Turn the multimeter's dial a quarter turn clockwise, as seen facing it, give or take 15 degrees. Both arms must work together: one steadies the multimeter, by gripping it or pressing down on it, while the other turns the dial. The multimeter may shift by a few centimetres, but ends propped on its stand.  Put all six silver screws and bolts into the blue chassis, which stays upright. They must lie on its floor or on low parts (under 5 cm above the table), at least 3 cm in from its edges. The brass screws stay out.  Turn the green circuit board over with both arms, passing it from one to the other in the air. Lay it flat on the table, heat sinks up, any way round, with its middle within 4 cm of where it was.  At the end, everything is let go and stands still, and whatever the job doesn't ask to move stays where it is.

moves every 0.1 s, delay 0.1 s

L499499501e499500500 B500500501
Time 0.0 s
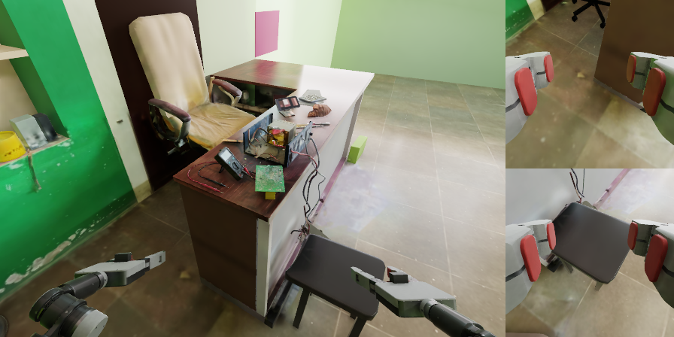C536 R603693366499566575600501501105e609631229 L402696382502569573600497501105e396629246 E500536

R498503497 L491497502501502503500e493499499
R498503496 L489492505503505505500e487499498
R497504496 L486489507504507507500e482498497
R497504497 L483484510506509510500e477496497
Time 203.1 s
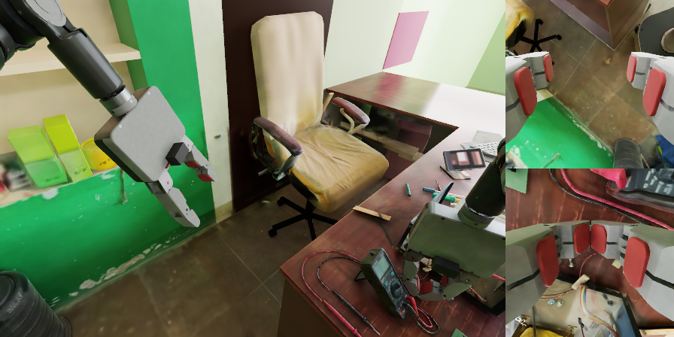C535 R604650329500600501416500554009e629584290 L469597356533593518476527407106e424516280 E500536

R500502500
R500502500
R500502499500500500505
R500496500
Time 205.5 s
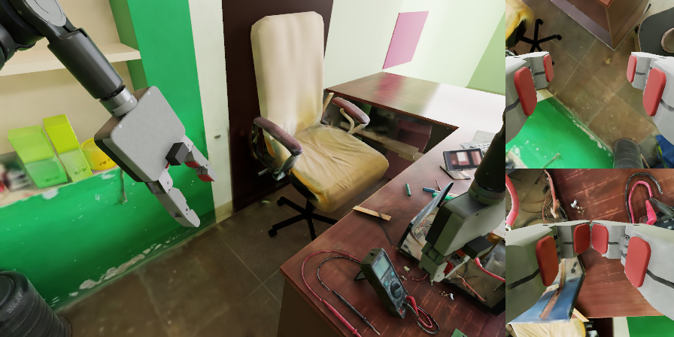C535 R611633331515599506408516463008e629569294 L469597356533593518476527407106e424516280 E500536

R504499501499484496500
R503499501500490498500
R502500501500491499500
R503499501500488498500
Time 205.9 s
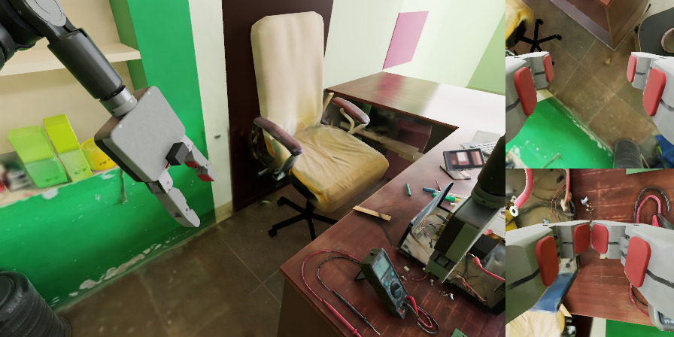C535 R612632332518598509419520445008e630568294 L469597356533593518476527407106e424516280 E500536

R503499501500489498500
R503501501500490498500
R502502500500492498500
R502502500499493498500
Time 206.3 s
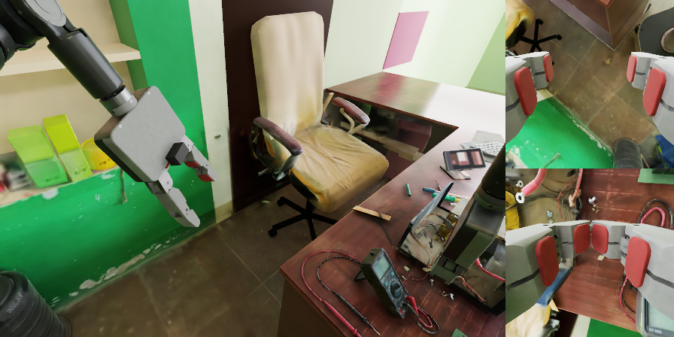C535 R613632332519597512430522432008e632569293 L469597356533593518476527407106e424516280 E500536

R502502501499492499500
R501501500500493499500
R503498500500489498500
R504496501500483497500
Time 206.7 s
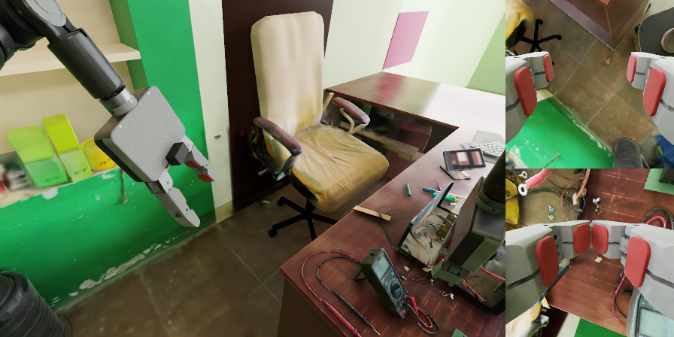C535 R614632332519597514440523424008e633569292 L469597356533593518476527407106e424516280 E500536

R503497501500491498500
hold
hold
hold
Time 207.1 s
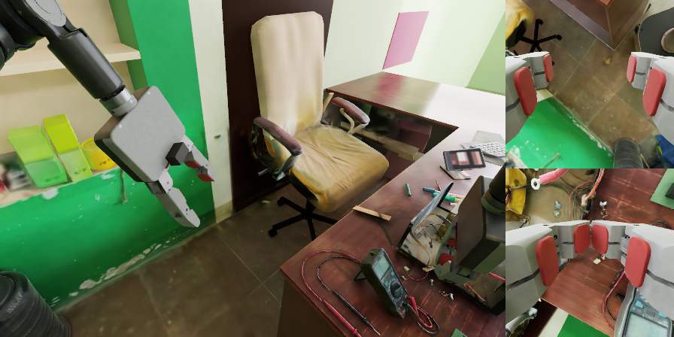C535 R615632332520597516450525417008e635568292 L469597356533593518476527407106e424516280 E500536

hold
R505501503
R509502507
R511503508
R512503508
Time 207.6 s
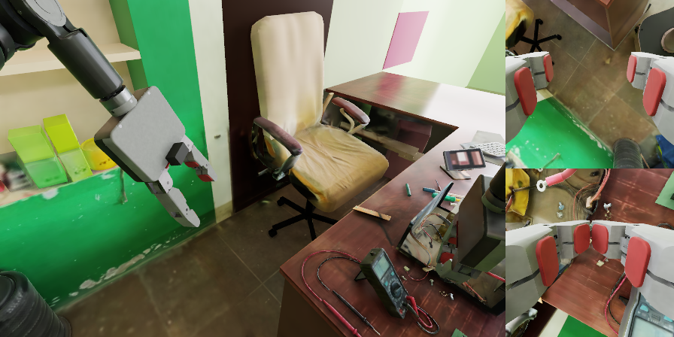C535 R617632334520597516450525417008e636568291 L469597356533593518476527407106e424516280 E500536

R512503507
R511503507
R511503508
R510503507
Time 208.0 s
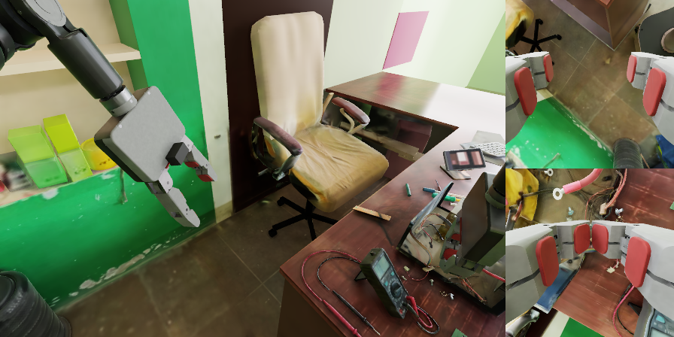C535 R622633338520597516450525417008e638568290 L469597356533593518476527407106e424516280 E500536

R510503506
R511504507
R511505508
R511505507
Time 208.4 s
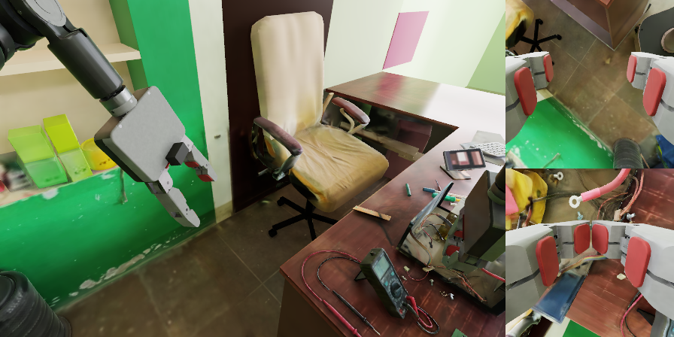C535 R626635341520597516450525417008e640568288 L469597356533593518476527407106e424516280 E500536

R511504507
R511504507
R511505507
R506503504
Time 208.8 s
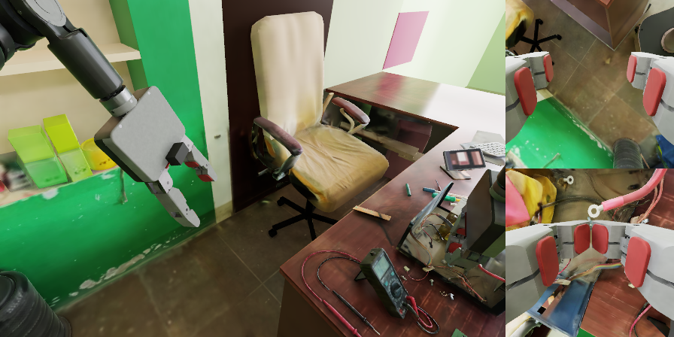C535 R631636344520597516450525417008e641568287 L469597356533593518476527407106e424516280 E500536

R504506502
R505511504
R506513504
R506512503
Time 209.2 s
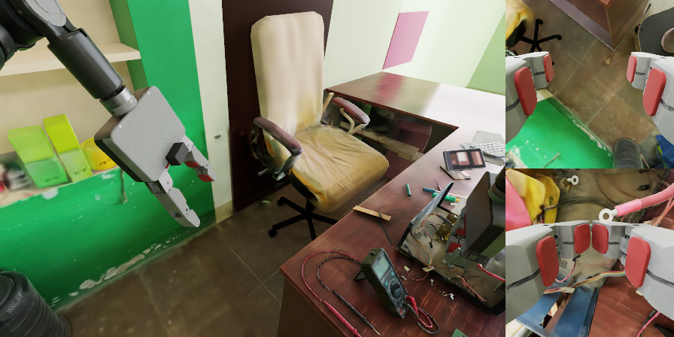C535 R633640346520597516450525417008e642569287 L469597356533593518476527407106e424516280 E500536

R503508501500500500512
R501504500500500500512
R501501499499500500508
R500499499500500500509
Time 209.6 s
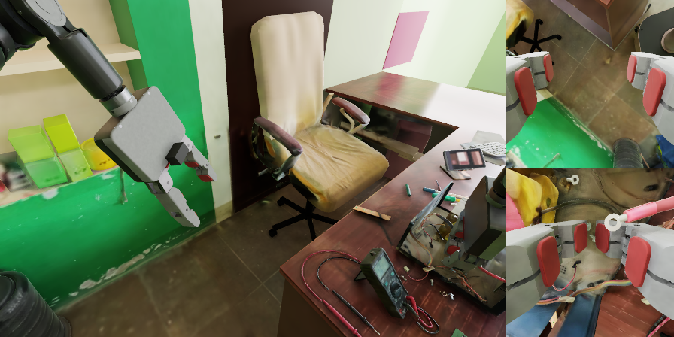C535 R635642347520597516450524417020e643570286 L469597356533593518476527407106e424516280 E500536

R500496501
R500494501
R492485495
R485477489
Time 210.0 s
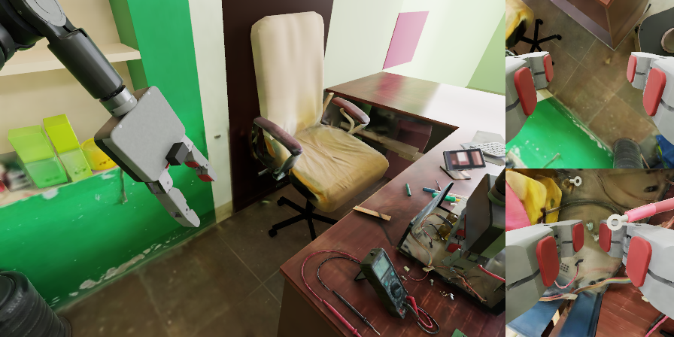C535 R634640346521596516449525417026e643569286 L469597356533593518476527407106e424516280 E500536

R486484491
R488494494e492504505
R489497493e492506505
R488497492
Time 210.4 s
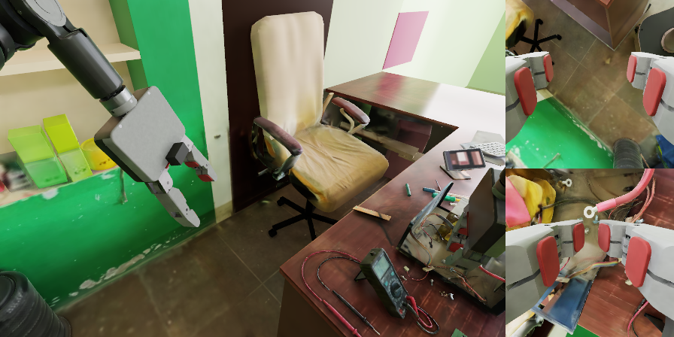C535 R629634342521596516449525417026e640568288 L469597356533593518476527407106e424516280 E500536

R492498495
R493499496
R491498494
R491498494
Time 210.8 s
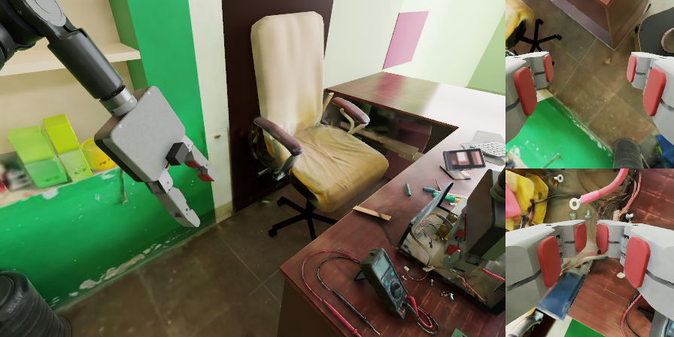C535 R625633340520597517449525418024e639569289 L469597356533593518476527407106e424516280 E500536

R492498495
R493498495
R494498496
R496499498
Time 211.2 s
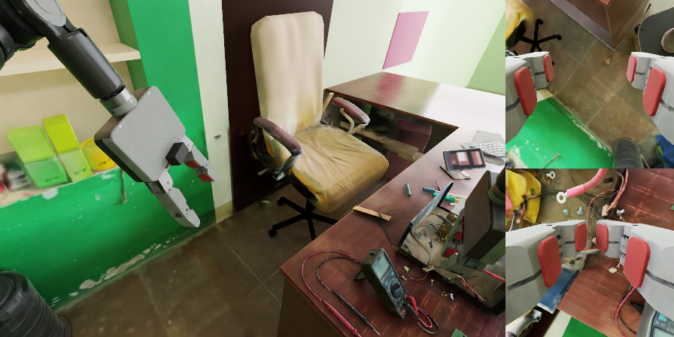C535 R622632337520597517449525418022e637569290 L469597356533593518476527407106e424516280 E500536

R497500499498492500529
R497500498496484501527
R497500498496482502507
R498499499496482502500
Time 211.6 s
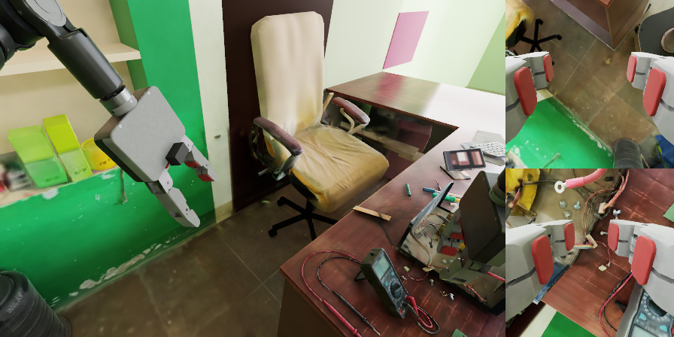C535 R620632336517597516464521409051e638568290 L469597356533593518476527407106e424516280 E500536

R498499499496483502500
R498500499496483501505
R498500498496483501500
R498499498496483502500
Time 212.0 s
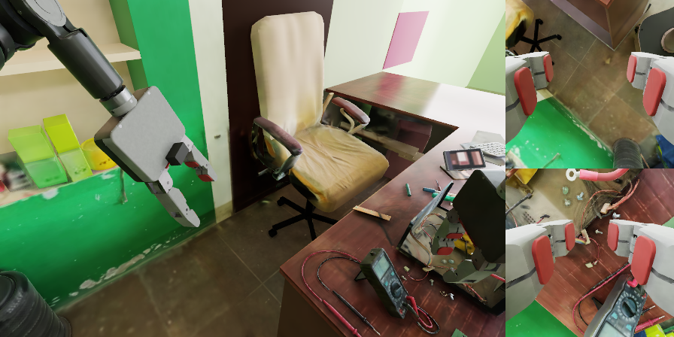C535 R619632336511599513490514401052e640567288 L469597356533593518476527407106e424516280 E500536

R498499499496483502500
R498500499496483502500
R497500499496483501505
R498500499496484501500
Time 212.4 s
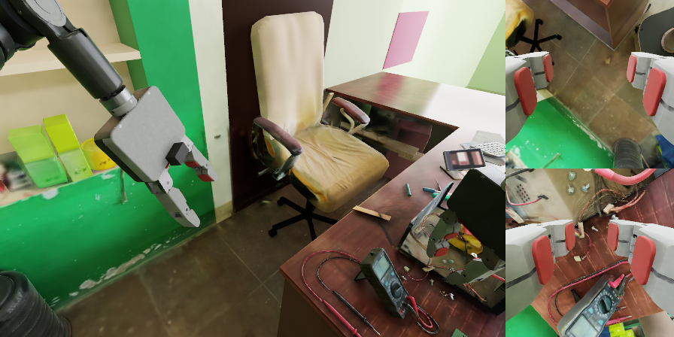C535 R618632335505599509517508402052e641565288 L469597356533593518476527407106e424516280 E500536

R499500499498490501500
R499500500499494501500
R499502500498493501505
R499502499498493501500
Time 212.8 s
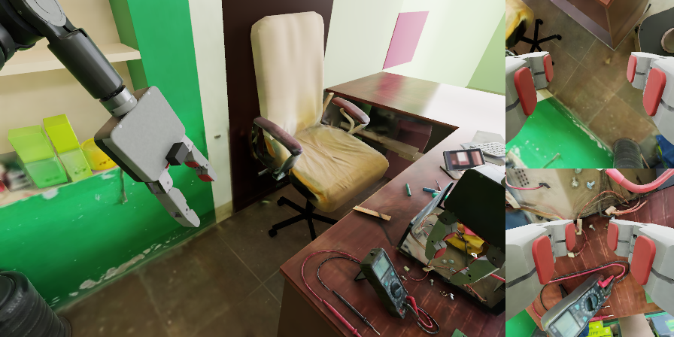C535 R618632335503600506532505405052e641563288 L469597356533593518476527407106e424516280 E500536

R499502499498493501500
R499502500499493500500e496503503
R498499499498489501505e494500504
R496496498496483502500
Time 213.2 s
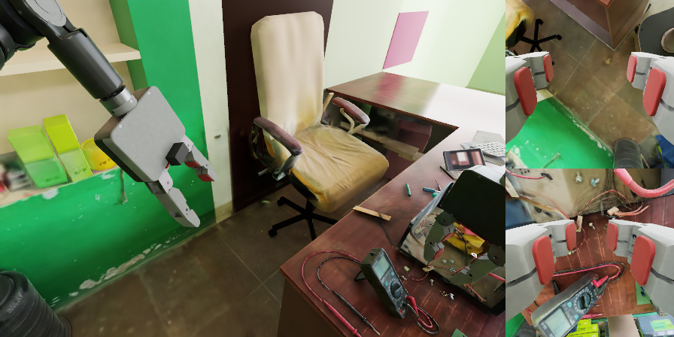C535 R617632334501600504544503410051e640563288 L469597356533593518476527407106e424516280 E500536

R498496500498490501500
hold
hold
R499501500500500500505
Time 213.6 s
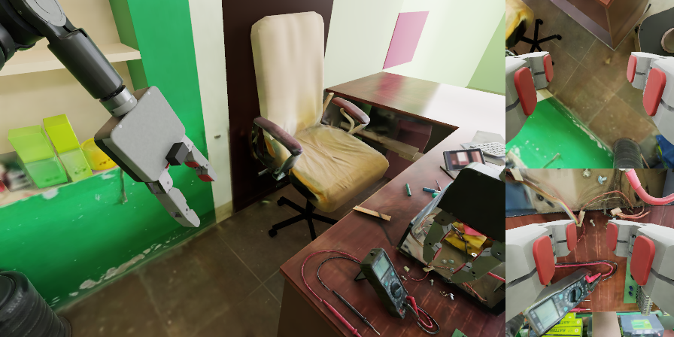C535 R616631334499600501554502416050e639562289 L469597356533593518476527407106e424516280 E500536

hold
hold
hold
R500500500500500500505
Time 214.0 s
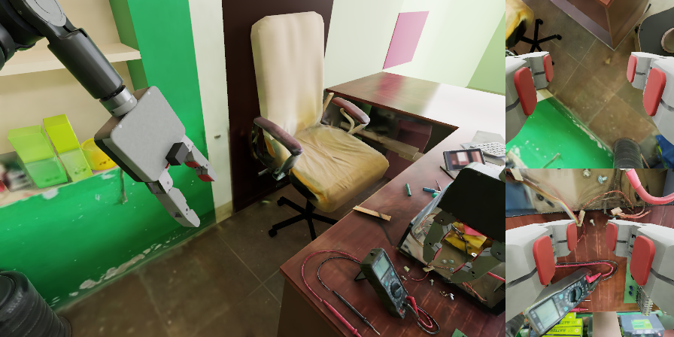C535 R616631334499600501554502416050e639562289 L469597356533593518476527407106e424516280 E500536

hold
hold
hold
R500501500500500500505
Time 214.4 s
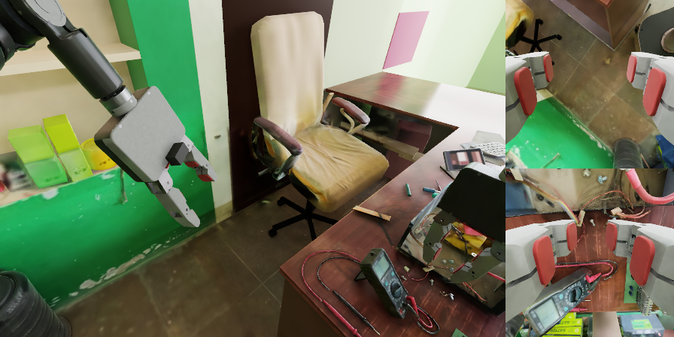C535 R616631334499600501554502416049e639562289 L469597356533593518476527407106e424516280 E500536

hold
hold
hold
hold
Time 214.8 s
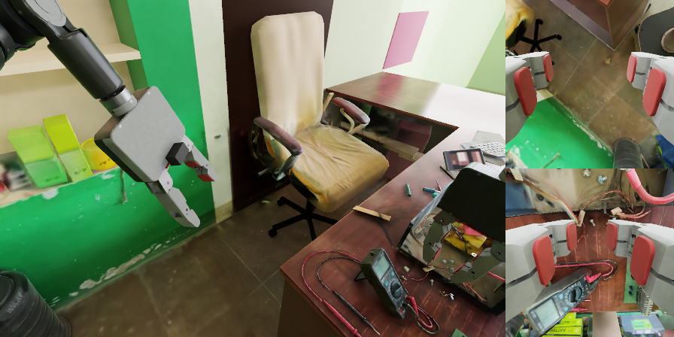C535 R616631334499600501554502416048e639562289 L469597356533593518476527407106e424516280 E500536

hold
hold
hold
hold
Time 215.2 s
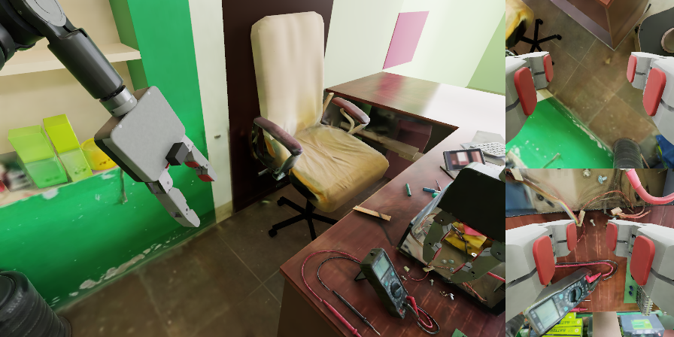C535 R616631334499600501554502416048e639562289 L469597356533593518476527407106e424516280 E500536

hold
hold
hold
hold
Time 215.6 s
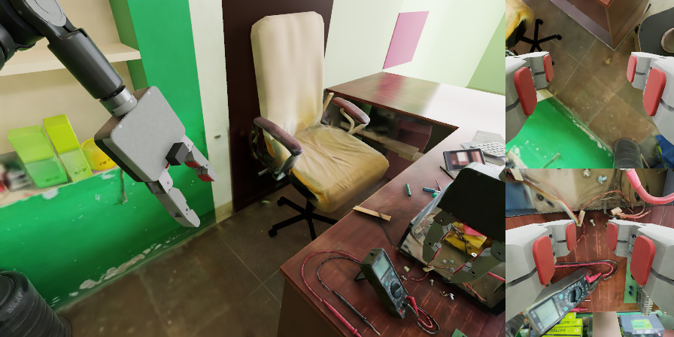C535 R616631334499600501554502416048e639562289 L469597356533593518476527407106e424516280 E500536

R500500500500500500505
hold
hold
hold
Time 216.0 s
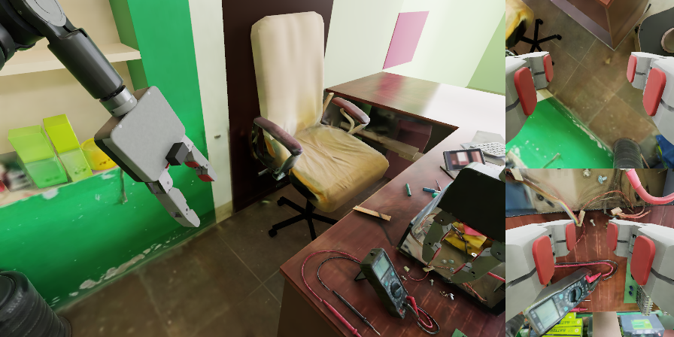C535 R616631334499600501554502416048e639562289 L469597356533593518476527407106e424516280 E500536

R500500500500500500505
hold
hold
hold
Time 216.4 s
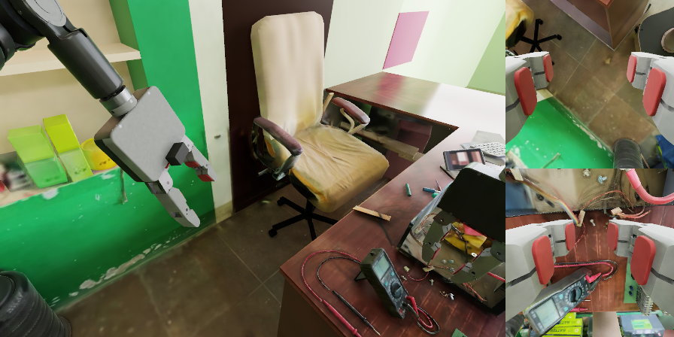C535 R616631334499600501554502416049e639562289 L469597356533593518476527407106e424516280 E500536

hold
hold
hold
hold
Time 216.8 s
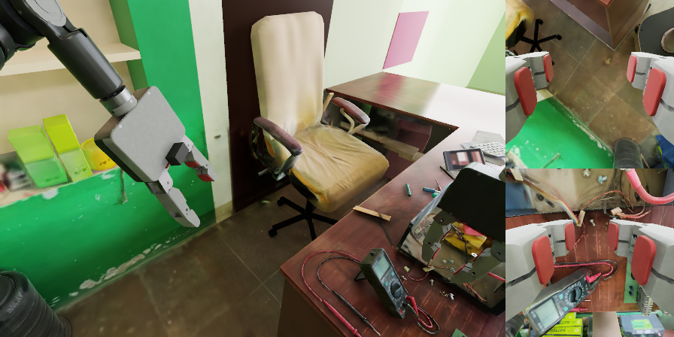C535 R616631334499600501554502416051e639562289 L469597356533593518476527407106e424516280 E500536

hold
R500501500500500500505
hold
hold
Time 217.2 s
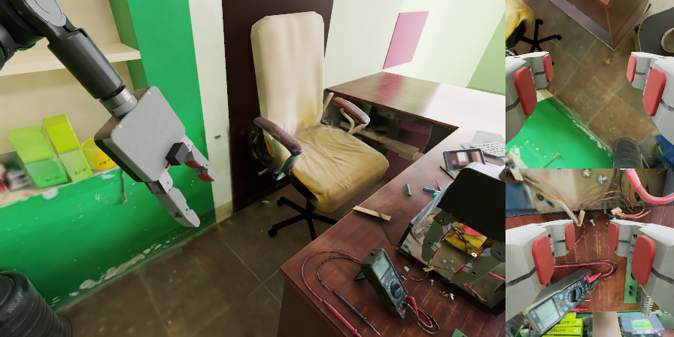C535 R616631334499600501554502416051e639562289 L469597356533593518476527407106e424516280 E500536

hold
R500500500500500500505
hold
hold
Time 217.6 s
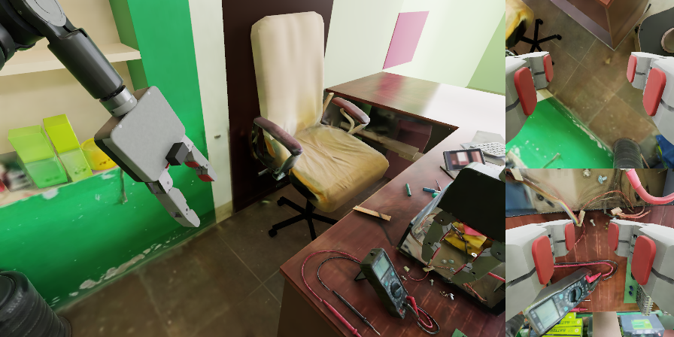C535 R616631334499600501554502416052e639562289 L469597356533593518476527407106e424516280 E500536

hold
hold
hold
hold
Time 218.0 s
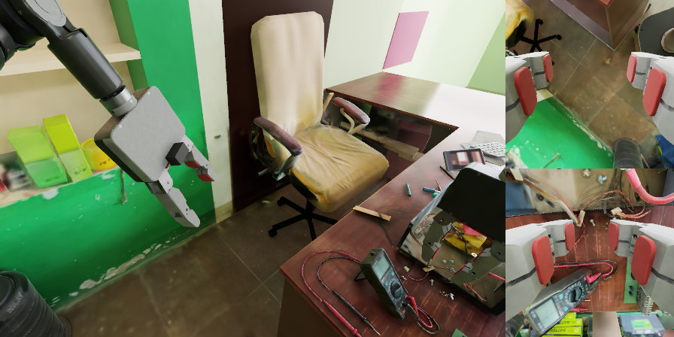C535 R616631334499600501554502416053e639562289 L469597356533593518476527407106e424516280 E500536

hold
hold
R500500500500500500505
hold
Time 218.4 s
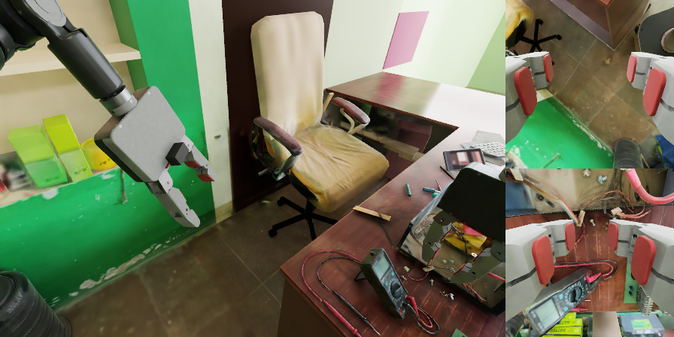C535 R616631334499600501554502416052e639562289 L469597356533593518476527407106e424516280 E500536

hold
hold
hold
hold
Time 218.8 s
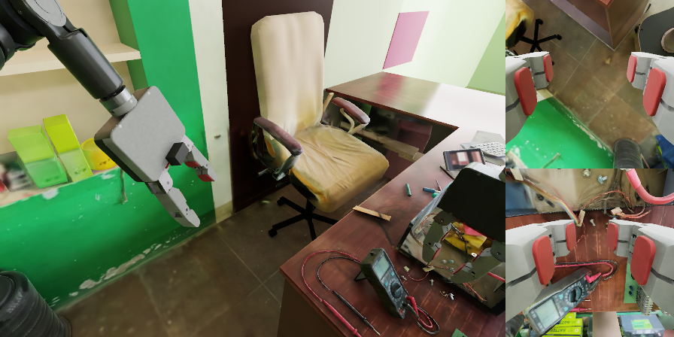C535 R616631334499600501554502416052e639562289 L469597356533593518476527407106e424516280 E500536

hold
hold
hold
hold
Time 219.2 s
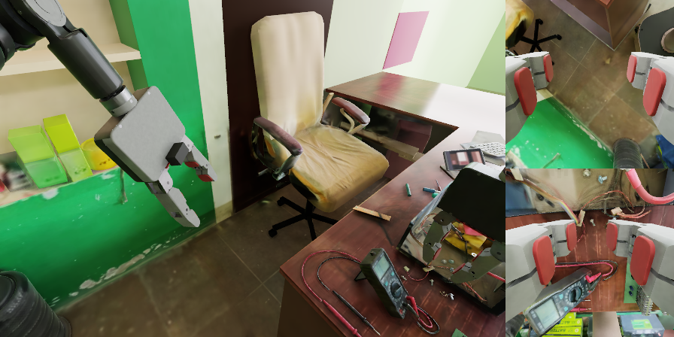C535 R616631334499600501554502416051e639562289 L469597356533593518476527407106e424516280 E500536

hold
hold
hold
R500501500500500500505
